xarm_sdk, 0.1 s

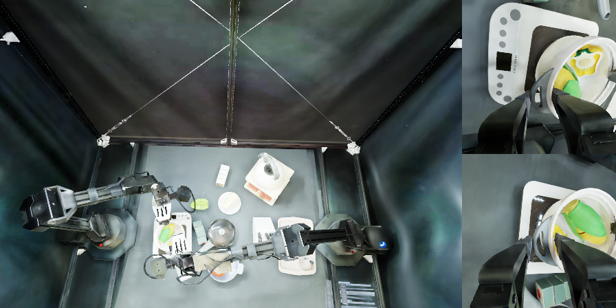R -78 194 103, 19 53 -82, 91 21 35, 25. L 42 235 101, -36 -12 -92, -87 -30 38, 19. Camera -196 5 1225, 43 -1 -90, 2 -100 2
right.set_servo_cartesian([-78.0, 194.0, 103.2, 156.9, -26.3, 113.8])
right.set_gripper_position(336)
left.set_servo_cartesian([42.2, 235.2, 101.4, 157.6, 0.1, -70.8])
left.set_gripper_position(258)

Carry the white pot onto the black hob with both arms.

right.set_servo_cartesian([-78.6, 194.0, 85.9, 156.8, -26.3, 113.7])
right.set_gripper_position(2)
left.set_servo_cartesian([40.5, 234.0, 81.6, 157.6, 0.3, -70.9])
left.set_gripper_position(0)
